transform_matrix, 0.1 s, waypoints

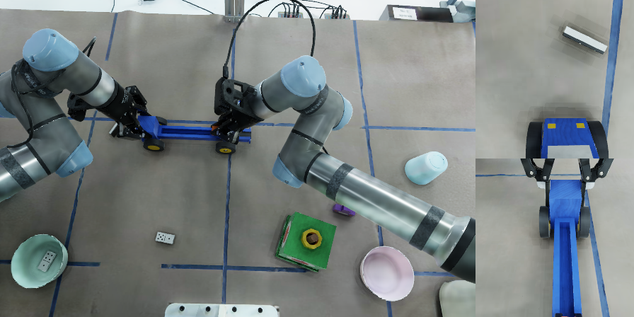R 546 33 73, 0 60 -80, 100 -1 0, 14. L 549 213 72, -2 -34 -94, 100 -1 -2, 47. Camera 195 -22 807, 35 0 -94, 2 -100 1
right matrix: 0.008 1.000 0.003 0.546 0.799 -0.008 0.601 0.033 0.601 -0.002 -0.799 0.073; gripper: 0.014
left matrix: 0.001 1.000 -0.022 0.549 0.940 -0.009 -0.341 0.213 -0.342 -0.021 -0.940 0.072; gripper: 0.047

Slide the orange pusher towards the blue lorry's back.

right matrix: 0.006 1.000 0.007 0.547 0.800 -0.009 0.600 0.021 0.600 0.002 -0.800 0.073; gripper: 0.000
left matrix: 0.000 1.000 -0.017 0.550 0.941 -0.005 -0.339 0.212 -0.339 -0.017 -0.941 0.072; gripper: 0.006
